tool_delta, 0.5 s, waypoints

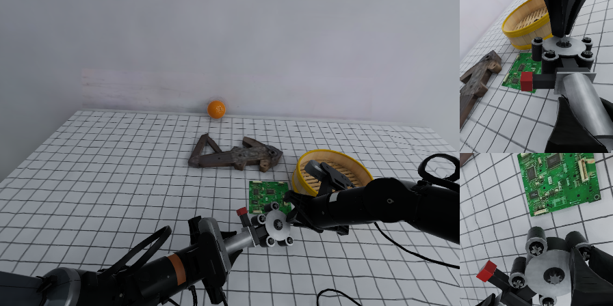R 163 425 249, -33 88 33, 86 43 -27, 11. L 24 424 188, 73 42 54, 36 44 -82, 29. Camera 512, 3 68 74, 100 -4 0

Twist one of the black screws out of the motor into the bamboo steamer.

R499499495500500387489 L502500500500502501471
